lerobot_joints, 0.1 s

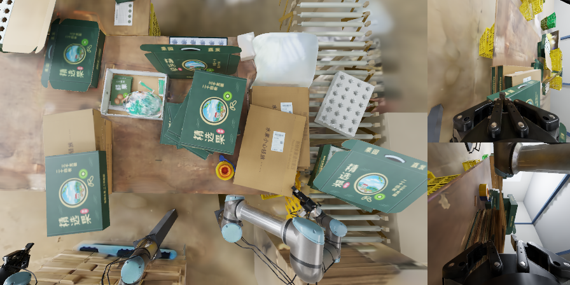R joints -28 -52 92 -41 -51 -90, 100 -756 155, 92 40 0, 0 0 100, 45. L joints 141 -94 106 -120 -126 152, 342 691 339, 61 -18 -77, 74 -21 64, 0. Camera 448 -354 1225, 8 -3 -100, -34 -94 0
{"right_j1.pos": -28.1, "right_j2.pos": -51.8, "right_j3.pos": 92.4, "right_j4.pos": -40.7, "right_j5.pos": -51.4, "right_j6.pos": -89.9, "right_grip.pos": 51, "left_j1.pos": 141.0, "left_j2.pos": -93.9, "left_j3.pos": 106.4, "left_j4.pos": -119.8, "left_j5.pos": -126.3, "left_j6.pos": 151.8, "left_grip.pos": 0}

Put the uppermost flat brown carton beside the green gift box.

{"right_j1.pos": -27.3, "right_j2.pos": -51.3, "right_j3.pos": 91.6, "right_j4.pos": -40.4, "right_j5.pos": -51.6, "right_j6.pos": -89.9, "right_grip.pos": 51, "left_j1.pos": 141.0, "left_j2.pos": -93.9, "left_j3.pos": 106.4, "left_j4.pos": -119.8, "left_j5.pos": -126.3, "left_j6.pos": 151.8, "left_grip.pos": 0}
